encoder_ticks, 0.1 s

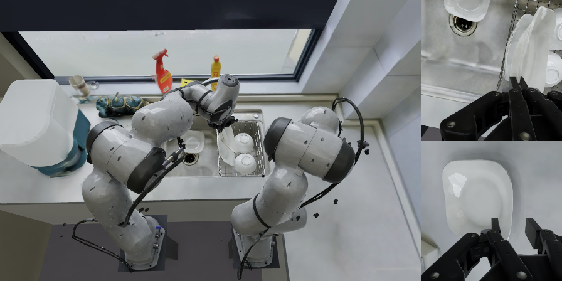R joints 5 8 -39 -149 -84 158 41, 362 -545 297, 4 -56 -83, -6 82 -56, 40. L joints -46 10 6 -119 1 126 127, 433 -105 409, -2 6 -100, 19 -98 -6, 4. Camera -147 -45 1421, 46 -1 -89, -2 -100 1
2100,2141,1605,349,1088,3851,2517,40,1521,2162,2116,692,2063,3486,3496,4

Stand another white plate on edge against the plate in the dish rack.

2100,2141,1605,349,1088,3851,2517,40,1521,2241,2105,736,2081,3504,3569,0
